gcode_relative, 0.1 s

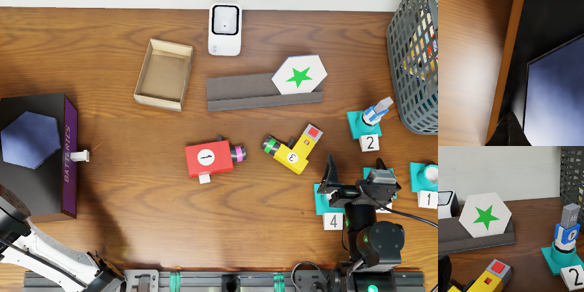R 243 -256 182, 100 -4 -8, -4 -100 -4, 98. L 288 518 115, 12 -5 -99, 30 -95 9, 0. Camera 26 34 900, 33 -2 -94, 0 -100 2

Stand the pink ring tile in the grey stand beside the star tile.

T2 G91 G1 X0.9 Y-4.3 Z-0.1 A0.0 B0.1 C-0.1 S0.0
